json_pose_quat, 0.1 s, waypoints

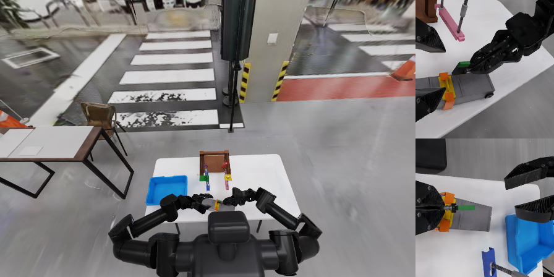R 358 -50 136, 6 73 -69, 100 -7 0, 4. L 347 56 203, 24 -66 -71, -78 30 -55, 51. Camera -84 47 1376, 65 1 -76, -2 -100 -3
{"right": {"position": [0.358, -0.050, 0.136], "rotation": [0.269, -0.672, -0.625, -0.292], "gripper": 0.004}, "left": {"position": [0.347, 0.056, 0.203], "rotation": [0.063, 0.455, -0.805, 0.376], "gripper": 0.051}}

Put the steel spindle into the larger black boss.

{"right": {"position": [0.374, -0.062, 0.137], "rotation": [0.286, -0.673, -0.632, -0.256], "gripper": 0.000}, "left": {"position": [0.346, 0.046, 0.192], "rotation": [0.041, 0.436, -0.803, 0.405], "gripper": 0.052}}
